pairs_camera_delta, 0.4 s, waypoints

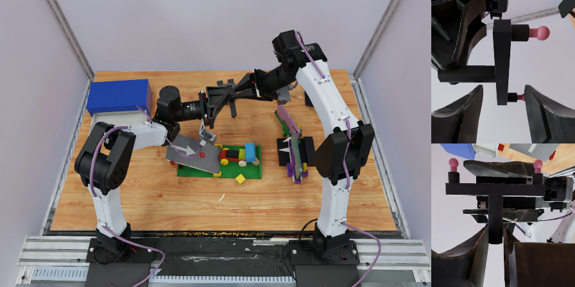R 58 -145 871, -70 30 65, 15 95 -27, 16. L 38 -149 923, 99 -14 4, 0 28 96, 44. Camera 958, -2 -52 -85

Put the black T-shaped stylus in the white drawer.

R: position x=+0 y=+0 z=+0 grip=-16 | L: position x=+0 y=-2 z=-2 rotation rx=+0.8 ry=+0.2 rz=-0.2 grip=+1
